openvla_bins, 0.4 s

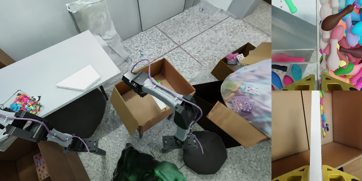R 76 -11 898, 34 1 94, 77 -57 -27, 9. L -691 165 822, -21 33 92, 51 -77 39, 2. Camera 988, -2 -46 -89

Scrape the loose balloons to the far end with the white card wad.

129 128 127 127 128 128 0 128 128 128 128 128 128 0
